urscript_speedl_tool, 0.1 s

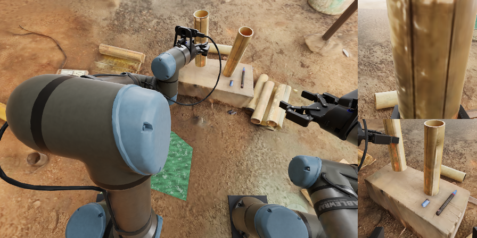R 364 443 276, -37 48 79, 91 0 42, 88. L 97 509 602, 49 35 80, 87 -14 -48, 55. Camera 818, 0 91 41, 100 0 0

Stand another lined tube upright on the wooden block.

speedl(in_tool([0.000, 0.000, 0.000, 0.00, 0.00, 0.00]), a=5) # right
rq_move(0) # right
speedl(in_tool([-0.038, 0.146, 0.062, -0.11, 0.12, 0.42]), a=5) # left
rq_move(212) # left
